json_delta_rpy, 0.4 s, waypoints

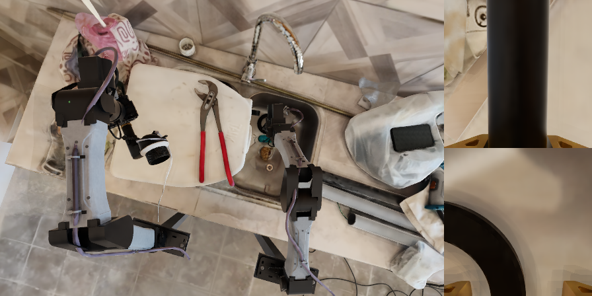R 520 -104 -148, 28 -14 -95, -40 -92 2, 46. L 356 392 211, 13 24 -96, 65 -75 -10, 27. Camera 258 67 858, 12 3 -99, 26 -97 0

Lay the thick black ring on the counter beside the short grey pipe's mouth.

{"right": {"position": {"x": 3.2, "y": 3.4, "z": 0.3}, "rotation": {"roll": 0.5, "pitch": -0.6, "yaw": 1.3}}, "left": {"position": {"x": -0.4, "y": -0.7, "z": -0.6}, "rotation": {"roll": 0.3, "pitch": 0.1, "yaw": -0.8}, "grip": 0.00}}
